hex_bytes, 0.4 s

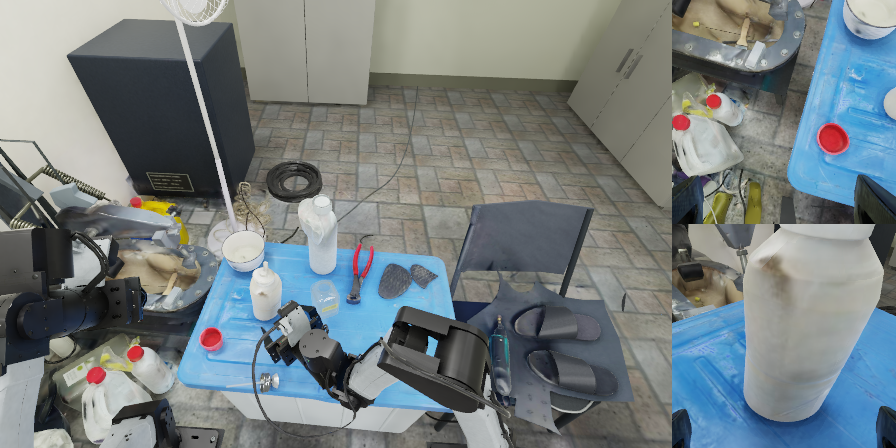R -114 719 382, -63 22 74, 74 -9 66, 86. L -351 498 296, -12 79 60, 98 1 19, 70. Camera 791, 1 72 69, 100 -2 0

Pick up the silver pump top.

86175A77B9514EF6B13DF80A8027FE8007F280246F
